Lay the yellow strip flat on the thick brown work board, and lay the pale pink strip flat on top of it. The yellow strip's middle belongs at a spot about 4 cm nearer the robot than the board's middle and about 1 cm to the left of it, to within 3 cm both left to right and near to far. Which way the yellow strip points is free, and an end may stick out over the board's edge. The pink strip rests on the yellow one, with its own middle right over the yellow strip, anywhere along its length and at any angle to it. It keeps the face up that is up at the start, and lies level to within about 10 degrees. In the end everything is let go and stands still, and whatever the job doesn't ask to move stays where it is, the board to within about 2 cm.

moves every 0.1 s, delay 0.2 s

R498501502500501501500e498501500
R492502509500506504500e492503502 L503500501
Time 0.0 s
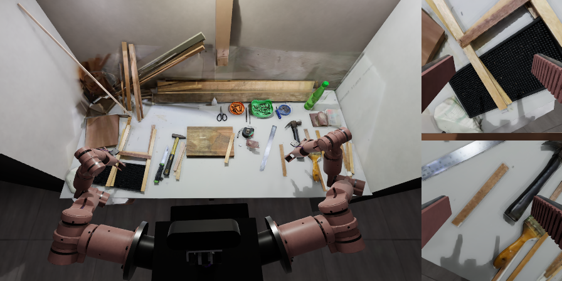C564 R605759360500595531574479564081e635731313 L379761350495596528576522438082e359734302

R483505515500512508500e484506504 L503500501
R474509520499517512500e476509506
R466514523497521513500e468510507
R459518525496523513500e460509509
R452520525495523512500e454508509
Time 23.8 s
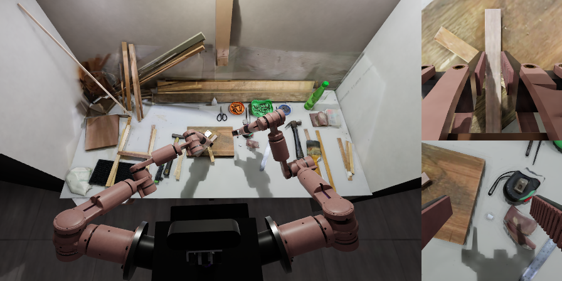C564 R543764392490592538597500525080e586727324 L497785386525592531576501435018e425713320

L503500500
L503500500
L502499501
L502499501e498493505
L503499500e498493505
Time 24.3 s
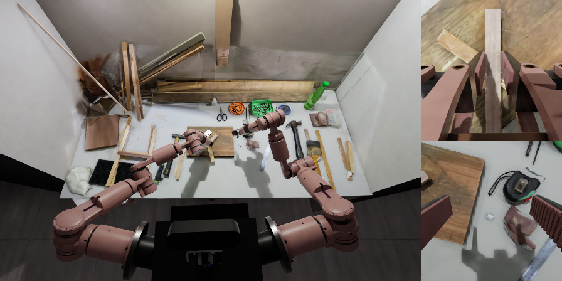C564 R543764392490592538597500525080e586727324 L497784386524592531576502435018e426711320

L502498501
L502499501
hold
hold
hold
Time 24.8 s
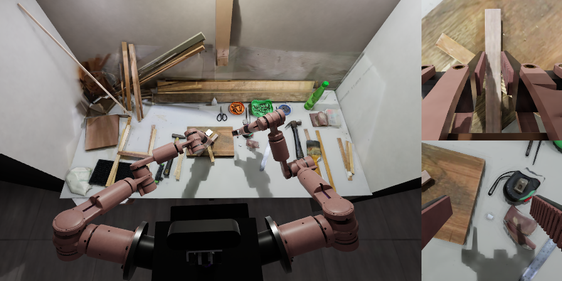C564 R543764392490592538597500525080e586727324 L498783387525592531576502435018e426709321

hold
hold
hold
hold
hold
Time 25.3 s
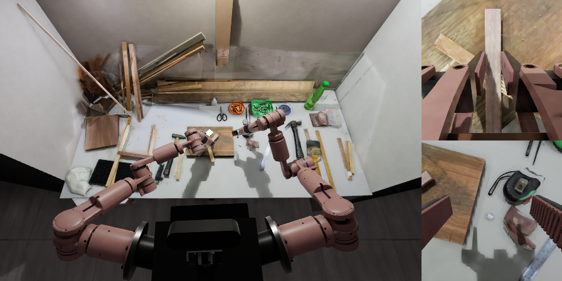C564 R543764392490592538597500525080e586727324 L499783386525592531576502435018e426709321

L502502500
L503505501
L502505501
L501504500
L500502500500500500514
L500501499500500500514
L500501499500500500511
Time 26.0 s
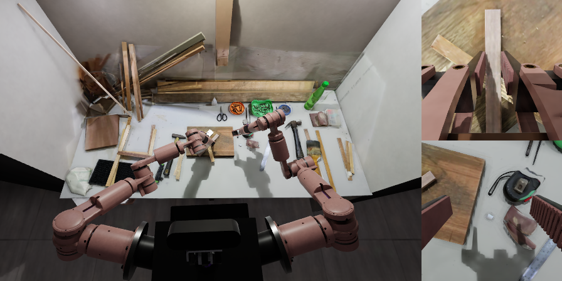C564 R543764392490592538597500525080e586727324 L500785387525592532577501436019e427708321

hold
hold
hold
hold
L500495500500500500540
L500490500500500500540
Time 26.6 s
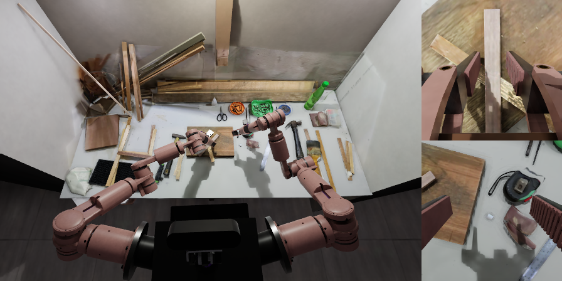C564 R543764392490592538597500525080e586727324 L500785387525592532576501436031e427708321

L500487501500500500539
L500485501500500499520
L500491500500500499508
Le498495503
Le500495503
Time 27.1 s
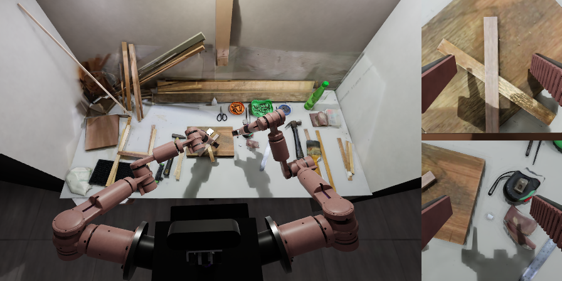C564 R543764392490592538597500525080e586727324 L500780387526591531576501435080e427707322

hold
hold
L500497499e500499500
L498490495e495501502
L494482490e490504504
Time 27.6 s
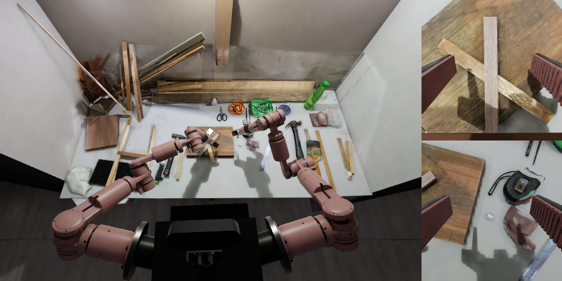C564 R543764392490592538597500525080e586727324 L500780386526592531576500435080e425707323

L490477487e486505505
L487478486e485505505
L487481488e487505504
L490488492e492503503
L496495497e497500501
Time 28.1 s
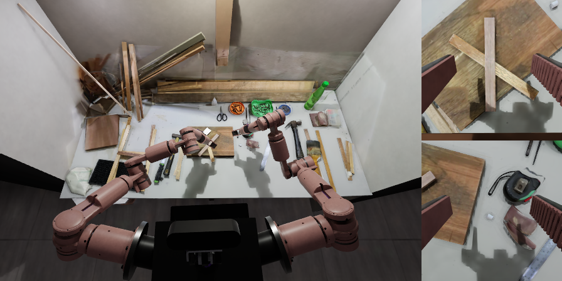C564 R543764392490592538597500525080e586727324 L496769381526591532576501435080e420709325

hold
hold
hold
hold
hold
